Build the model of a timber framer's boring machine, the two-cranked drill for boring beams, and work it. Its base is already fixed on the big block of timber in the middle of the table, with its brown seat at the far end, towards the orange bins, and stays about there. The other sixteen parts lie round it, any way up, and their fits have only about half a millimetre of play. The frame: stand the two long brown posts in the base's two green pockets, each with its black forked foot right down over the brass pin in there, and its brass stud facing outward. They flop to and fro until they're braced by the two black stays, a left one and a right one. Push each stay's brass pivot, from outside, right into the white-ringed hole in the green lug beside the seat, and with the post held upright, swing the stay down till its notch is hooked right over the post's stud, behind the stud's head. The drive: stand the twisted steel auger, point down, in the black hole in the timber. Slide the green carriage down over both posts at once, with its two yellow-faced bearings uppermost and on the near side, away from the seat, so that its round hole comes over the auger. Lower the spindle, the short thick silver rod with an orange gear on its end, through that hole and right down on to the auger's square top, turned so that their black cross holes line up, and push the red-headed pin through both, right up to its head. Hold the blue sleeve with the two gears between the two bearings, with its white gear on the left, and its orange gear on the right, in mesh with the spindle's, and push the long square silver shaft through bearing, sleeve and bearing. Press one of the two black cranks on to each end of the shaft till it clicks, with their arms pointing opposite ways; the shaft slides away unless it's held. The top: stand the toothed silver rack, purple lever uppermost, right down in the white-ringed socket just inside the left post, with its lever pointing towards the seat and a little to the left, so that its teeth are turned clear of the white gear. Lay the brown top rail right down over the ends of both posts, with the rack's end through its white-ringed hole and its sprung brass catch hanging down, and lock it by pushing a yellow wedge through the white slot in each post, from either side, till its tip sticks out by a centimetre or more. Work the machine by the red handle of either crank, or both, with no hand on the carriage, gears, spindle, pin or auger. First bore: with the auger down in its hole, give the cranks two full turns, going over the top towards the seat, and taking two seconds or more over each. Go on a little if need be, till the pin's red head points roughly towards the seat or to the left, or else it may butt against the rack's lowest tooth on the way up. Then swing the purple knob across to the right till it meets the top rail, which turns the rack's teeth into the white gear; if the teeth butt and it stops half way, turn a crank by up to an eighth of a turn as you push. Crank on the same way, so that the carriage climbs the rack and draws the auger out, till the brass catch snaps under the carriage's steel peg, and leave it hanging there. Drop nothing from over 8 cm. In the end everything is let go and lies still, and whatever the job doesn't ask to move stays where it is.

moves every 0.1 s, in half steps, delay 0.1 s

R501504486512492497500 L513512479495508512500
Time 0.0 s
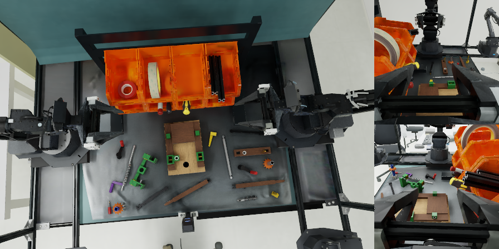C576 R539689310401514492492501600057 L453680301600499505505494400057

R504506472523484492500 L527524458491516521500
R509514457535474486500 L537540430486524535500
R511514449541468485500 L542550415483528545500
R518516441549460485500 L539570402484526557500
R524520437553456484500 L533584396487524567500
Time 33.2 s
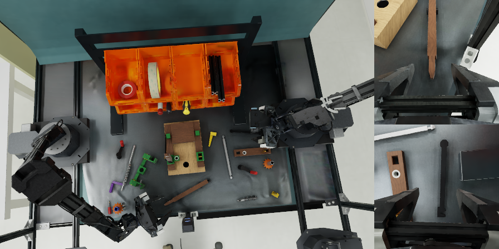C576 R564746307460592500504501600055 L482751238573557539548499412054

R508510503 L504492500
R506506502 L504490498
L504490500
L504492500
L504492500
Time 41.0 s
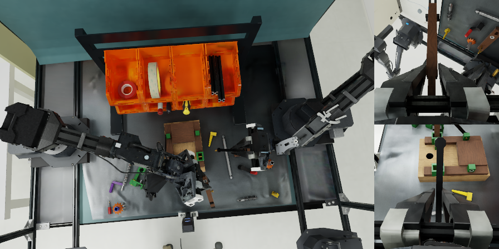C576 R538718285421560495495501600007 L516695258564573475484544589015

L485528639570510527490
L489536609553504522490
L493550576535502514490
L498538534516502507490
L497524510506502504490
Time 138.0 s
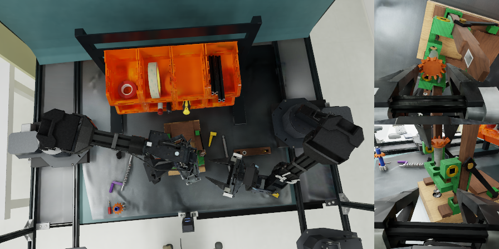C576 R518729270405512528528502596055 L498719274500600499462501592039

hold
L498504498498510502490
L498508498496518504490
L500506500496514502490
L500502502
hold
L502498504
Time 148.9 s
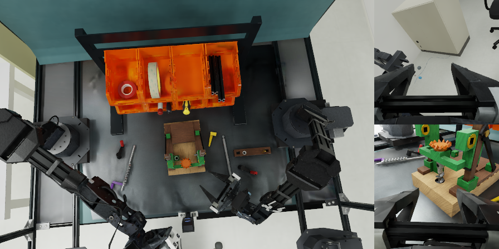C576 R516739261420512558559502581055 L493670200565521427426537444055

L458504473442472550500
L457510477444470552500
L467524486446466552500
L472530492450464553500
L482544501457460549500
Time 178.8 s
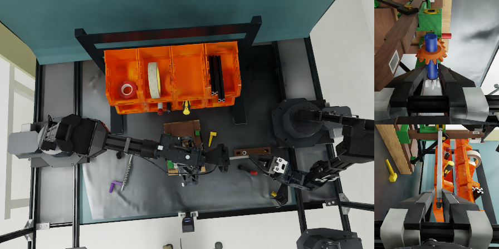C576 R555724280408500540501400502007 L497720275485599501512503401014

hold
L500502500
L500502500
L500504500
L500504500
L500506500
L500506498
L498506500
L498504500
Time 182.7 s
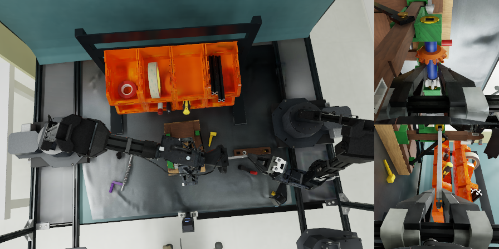C576 R553724280408499539501400500007 L497727275485599501512503401014

R498502500
hold
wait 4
R498498498
hold
R496498498
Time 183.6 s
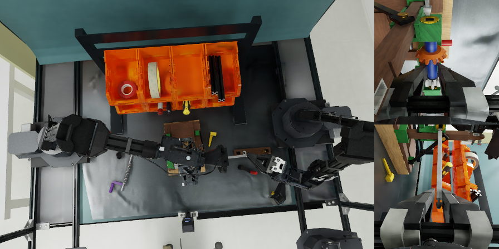C576 R553724281408498539501400498007 L497727275485599501512503401014

R494498496
R494500496
R494500496
R494500494
R496500494
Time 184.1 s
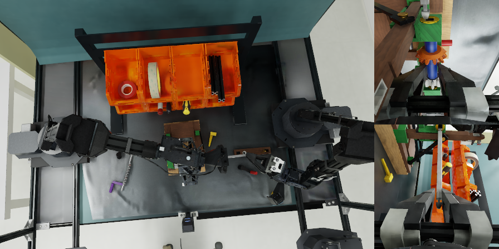C576 R552724281408498540501400497007 L497727275485599501512503401014

R494500494
R494500494
R494500494
R500500500500500500493
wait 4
R500500498
R502500496
R502500496
R504500494
R502502494
R499502492
R497500492
R497500492
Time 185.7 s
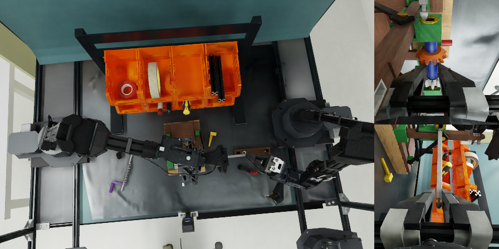C576 R552724281408497540501400497007 L497727275485599501512503401014

R499500490
R499500492
R501500492
R501500492
R502500494
R502500494
R504500496
R504500496
R504500496
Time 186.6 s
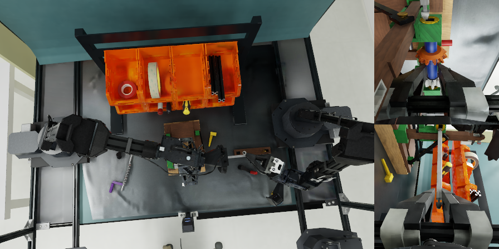C576 R552724281409498540501400497007 L497727275485599501512503401014

R500500498
R498500498
R500500500
R500500500
hold
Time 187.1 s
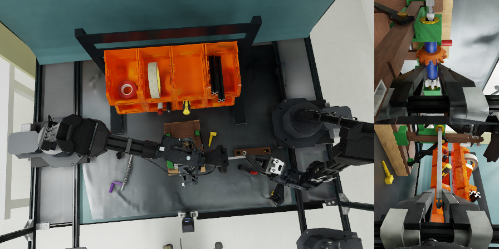C576 R552724280408498539501400497007 L497727275485599501512503401014

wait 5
R500500506
R495498510498502500493
R492500505
R490504503
R494502500
R496504496498498500493
R498500494
R499498492
R499496492
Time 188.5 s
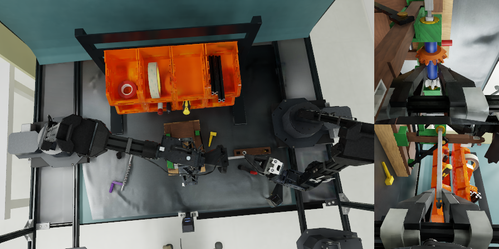C576 R551724280408498540501400498007 L497727275485599501512503401014

R498492494498498502493
R498490498
R498490500
R496490502
R496490504
R496492506
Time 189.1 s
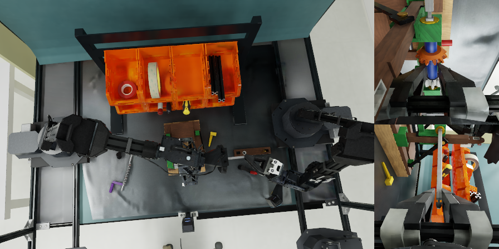C576 R551724279408498540501400498007 L497727275485599501512503401014

R493494508498500502493
R495498508
R497502508500500500493
R498502502
R498500498
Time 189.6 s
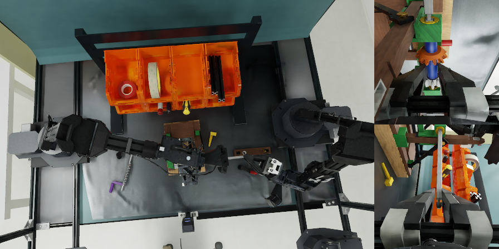C576 R550724280408498540501400498007 L497727275485599501512503401014

R496500498
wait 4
R496500500
R500500500
R500500500
hold
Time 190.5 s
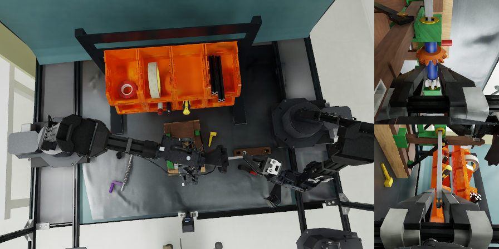C576 R550724279408498540501400497007 L497727275485599501512503401014

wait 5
R494500500
R488500501
R484500501
R484500499
R482500501498500500493
R482500501
R480500499
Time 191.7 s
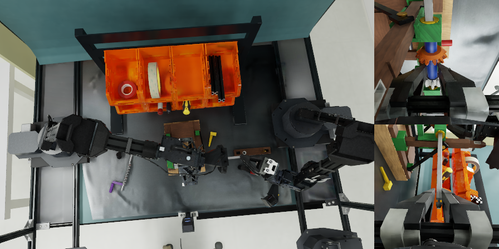C576 R547724279408498539501400498007 L497727275485599501512503401014

R480500499
R478500501496500500493
R478500501
R480500499
R480500501
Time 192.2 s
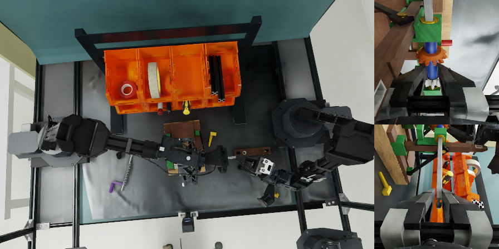C576 R543724279408498539501400499007 L497727275485599501512503401014

R480500499
R500500500 L500500500
R500500500500500500493
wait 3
R492500499 L500498500500500500514
R486500499 L500498500500500500506
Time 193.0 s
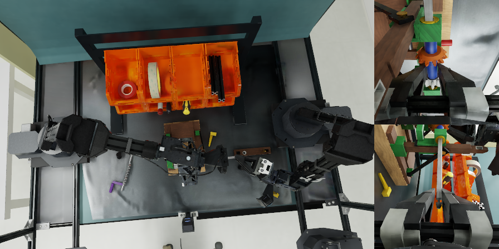C576 R542724279408499539501400499007 L497727275485599501512503401015

R482500499
R482500497
R482500497
R480500497
R476500496
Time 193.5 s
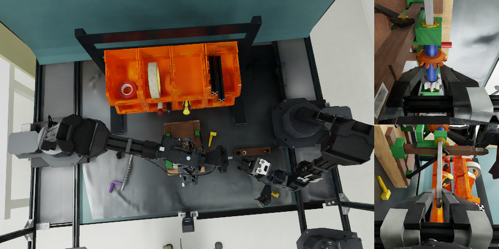C576 R540724279408498539501400499007 L497727275485599501512503401020

R478500499498500500493
R500500500500500500493 L500500500
R500500500 L500500500
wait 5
R492500499
R488500501
R482500499
R500500500
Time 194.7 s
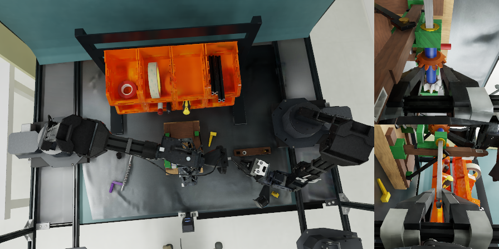C576 R539724278408498538501400498007 L497727274484599501512503401020

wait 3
R494500500
R488500499
R482500499
R500500500
R500500500
hold
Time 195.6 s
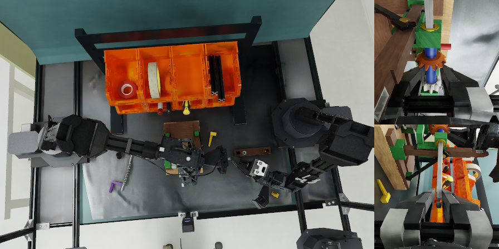C576 R539724278408498538501400498007 L497727274484599501512503401020

hold
R500496496494502500493 L496484502500500496504
R502494494488502499493 L494472502498500494500
R502492494488502499493 L494468504498500494500
R502492494488502501493 L490472503
R503492492488502501493 L486480505
R502496496494502500493 L488484505
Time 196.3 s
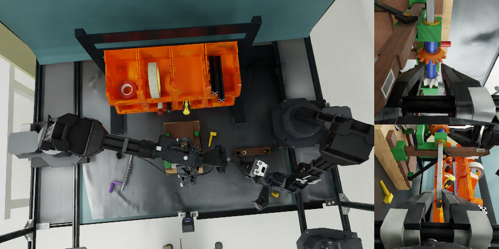C576 R539724277408501540500400503007 L496724274487599500512502401023

R502500498498500500493 L492486503
L496494504
L496500502500500502500
L494504502
L494508502502500504500
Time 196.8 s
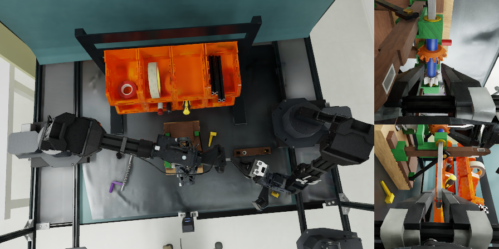C576 R539724277409501541500400504007 L495725275487599501512502401023

L494514502502500506500
L494512502
L496512500
L496510500
L496510500
L496508500
L496508500
L498506502
L498504502
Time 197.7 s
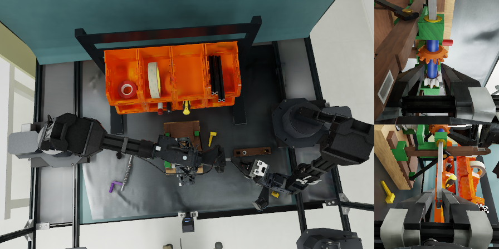C576 R539724277409501541500400504007 L495726275485599501512503401023

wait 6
R494500498500502498493
R488498497
R488498497
R486498497
R480500499
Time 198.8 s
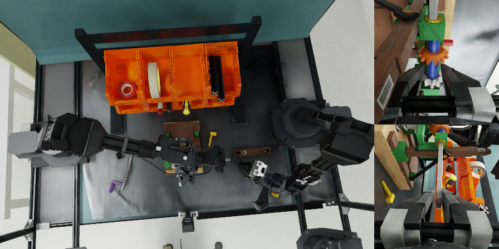C576 R538724277409502541500400504007 L495726275484599501512503401023

R500500500
R500500500
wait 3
R496500500
R492500497502502500493
R486500497
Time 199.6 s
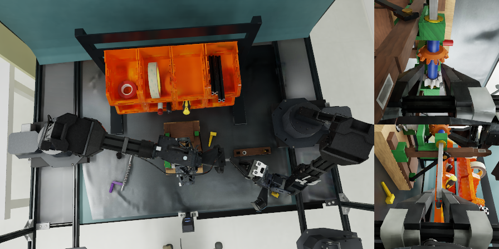C576 R538724277409502541499400504007 L495726275484599501512503401023

R482500497
R484500497
R484502497
R482502497
R482502497
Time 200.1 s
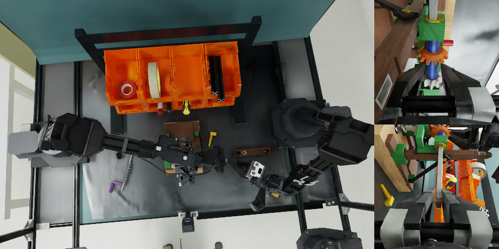C576 R536724277409503542499400504007 L495726275484599501512503401023

R480502497
R480502497
R480502497
R480502497
R480502497
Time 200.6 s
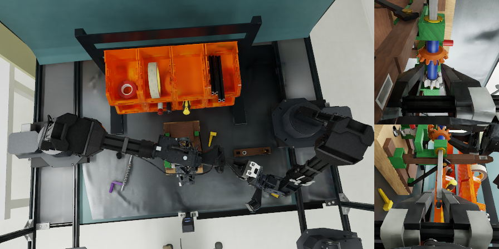C576 R533724276409503542499400504007 L495726275484599501512503401023

R480500497
R480502497
R478502495
R480502497
R480500497
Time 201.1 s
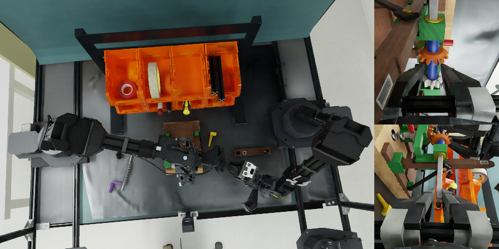C576 R529724276409503542499400504007 L495726275484599501512503401023

R480502497
R480502495
R480502495
R478500497
R480500497
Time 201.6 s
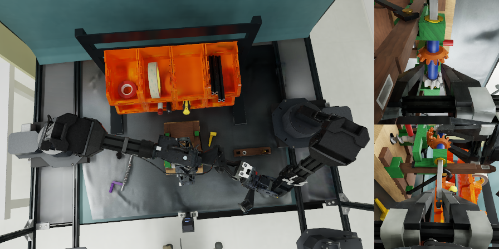C576 R526724276409502542499400504007 L495726275484599501512503401023

R480502497
R480502497
R480500497
R480500497
R478502497
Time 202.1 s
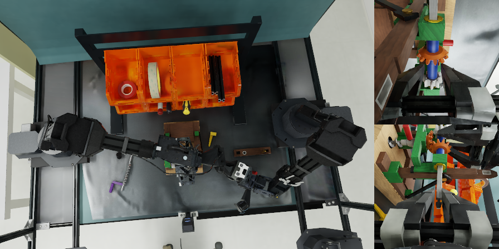C576 R523724276409502542499400504007 L495726275484599501512503401023

R480502497
R480500497
R478502497
R478500497
R478500497
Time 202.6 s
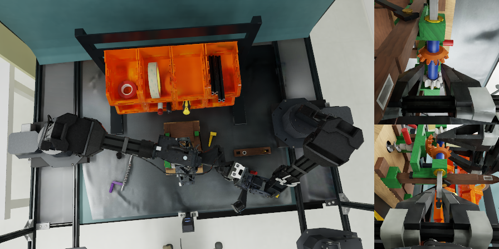C576 R520724276409502542499400504007 L495726275484599501512503401023

R478500497
R480500497
R480500497
R478500499
R478500497
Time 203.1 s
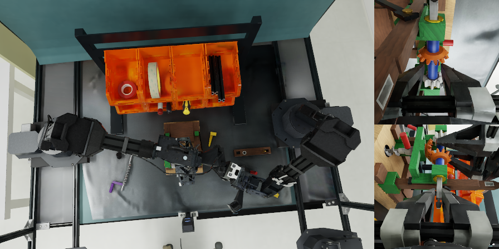C576 R517724275409502542499400504007 L495726275484599501512503401023

R484500497
R490500497
R492502497
R492500497
R492498497
R494500498
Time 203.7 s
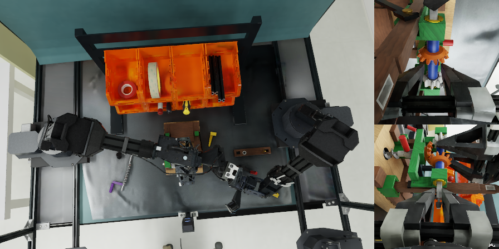C576 R516724275409502542499400504007 L495726275484599501512503401023

R496500498
hold
hold
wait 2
R500500498502500500514
R500500500500500500510
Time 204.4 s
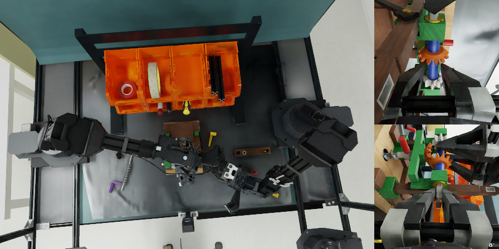C576 R515724275409502542499400503008 L495726275484599501512503401023

R500500500500500500507
hold
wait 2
R525494488496500502500 L506470498
R550486475494498502500 L514440497500502496500
R561488480476504498500 L508414476505516480500
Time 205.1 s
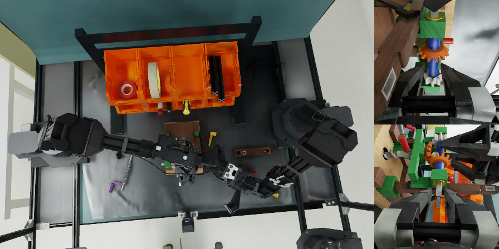C576 R516724274410502543499400503017 L495723275484599501512503401023

R563492494458510495500 L495404456510530467500
R557502514443520490538 L483394429515546455532
R557508520435524488538 L474398410519554449532
R559512512429524485525 L460426417521562457520
R562514504429522485506 L451450431523566463500
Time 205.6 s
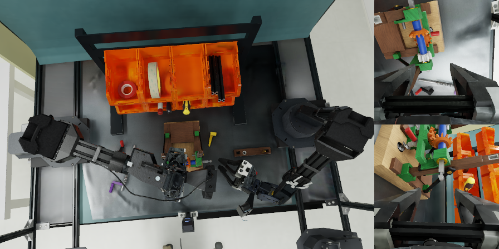C576 R529724274416523548497408539051 L492705264511599511486513402052

R562518498429524483500 L435496459525568484500
R562522496431526483500 L425536479528568500500
R560528498433530481500 L416568498531566514500
R558534502435534480500 L409580508531566520500
R558538498435536478500 L403584517530566524500
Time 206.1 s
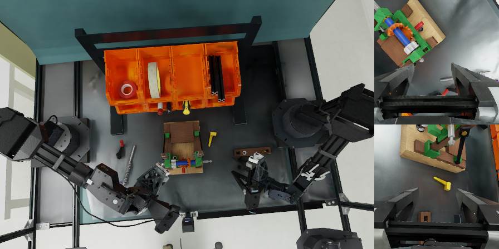C576 R541729273430557543501441580054 L476708258523595520439530426055

R556540498437538476500 L400586523528566526500
R552540498439542476500 L398584529528566528500
R550542497442544474500 L395584535526568528500
R547538493445544476500 L391582543526568530500
R543534489447544478500 L388582549526568532500
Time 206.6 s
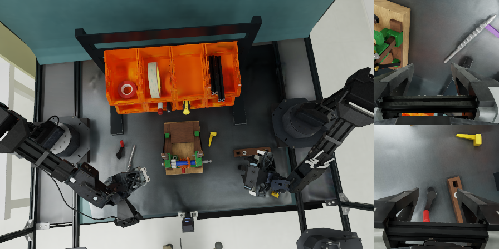C576 R553737272455585528523481595054 L453726264516594529406524474055

R527544492461534483500 L392580553524564532500
R512558497473526488500 L394576557524562532500
R506546502487514491500 L422578555518546525500
R506528502496506494500 L446582550515532519500
R506514502 L474556530509516511500
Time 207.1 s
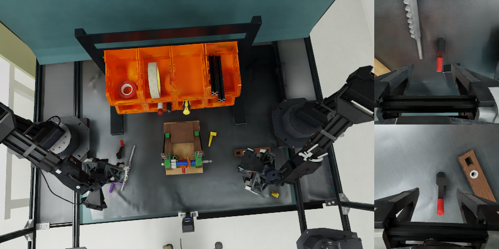C576 R556745270468593515542500591054 L432741276511592537402504520055

R504510502 L487534517507506509500
R504508502 L491518509506502506500
R504508502 L493516508506502506500
R502506502 L493514508506502506500
R502504502 L494514506506500506500
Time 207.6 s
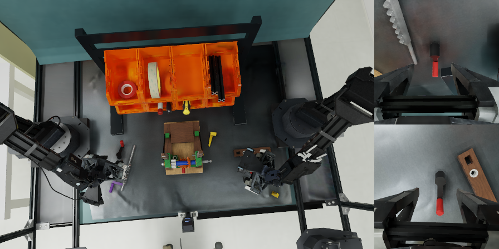C576 R557746271469594516542499591054 L430746278511592538403502524055

L494510506
L496506504
L498504502
hold
hold
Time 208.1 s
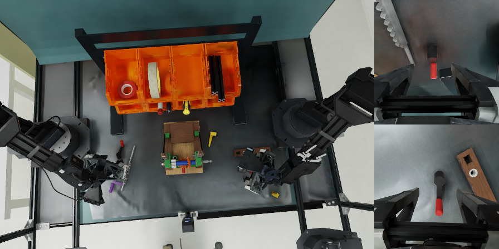C576 R557746271469594516543499590054 L429747279509591540403499525055

hold
hold
R494518504500498502479 L505516510498498498478
R487534507500498502479 L511532521498496498478
R483544507500498502488 L512544527500496498487
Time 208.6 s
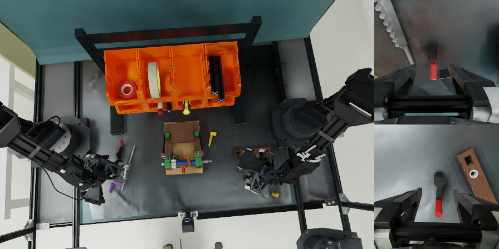C576 R556748271469594515542499591041 L430749279509591540403499524041

R482544507 L508544525
R486534505 L505538518
R490528505 L505530514
R494518504 L501520510
R496514502 L499514508
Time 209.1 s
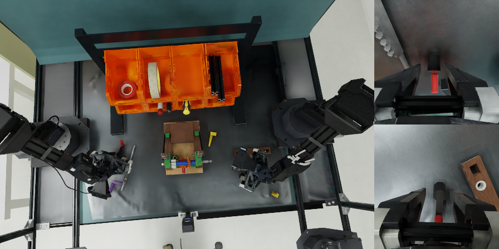C576 R553756272468593515541499591034 L432757283509591540403500523034

R498506502 L500508506
L498504504
hold
hold
hold
